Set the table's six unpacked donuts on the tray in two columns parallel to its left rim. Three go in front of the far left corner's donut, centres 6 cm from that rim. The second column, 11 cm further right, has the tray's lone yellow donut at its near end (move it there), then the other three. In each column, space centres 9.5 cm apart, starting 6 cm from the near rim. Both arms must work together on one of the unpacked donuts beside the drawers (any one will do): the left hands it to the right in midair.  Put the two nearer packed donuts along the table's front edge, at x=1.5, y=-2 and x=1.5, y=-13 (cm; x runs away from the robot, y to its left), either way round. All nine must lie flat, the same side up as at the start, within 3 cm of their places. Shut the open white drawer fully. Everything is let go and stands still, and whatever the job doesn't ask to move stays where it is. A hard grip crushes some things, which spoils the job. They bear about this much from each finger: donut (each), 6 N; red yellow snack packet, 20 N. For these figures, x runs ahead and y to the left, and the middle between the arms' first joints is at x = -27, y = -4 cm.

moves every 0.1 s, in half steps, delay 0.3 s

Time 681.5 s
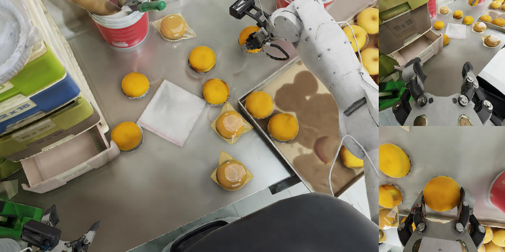C573 R549737391470591530570499571079e596665300 L440707260527540588596500471091e451673131

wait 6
R511500474500496500500
R524500449500492500500
R535504437498492499500
R534502434498492499500
R531500435500490500500
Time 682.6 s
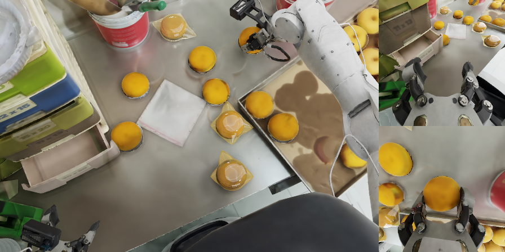C573 R550736387469590530569500573078e602666298 L440707260527540588596500471091e451673131

R535502435500490500500
R533502436500490500500
R533502436498490499500
R531502435498490499500e557492459
